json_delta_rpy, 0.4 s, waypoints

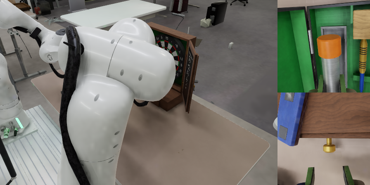R 521 -42 92, 28 48 -83, 4 -87 -49, 40. L 357 209 50, 21 -2 -98, -98 5 -21, 22. Camera -81 -697 720, 54 61 -58, 75 -66 0

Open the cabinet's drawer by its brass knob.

{"right": {"position": {"x": 9.2, "y": 6.4, "z": -10.8}, "rotation": {"roll": -3.4, "pitch": -1.4, "yaw": -1.9}}, "left": {"position": {"x": 0.1, "y": 0.5, "z": 0.4}, "rotation": {"roll": 0.0, "pitch": -0.2, "yaw": 0.1}, "grip": 0.00}}
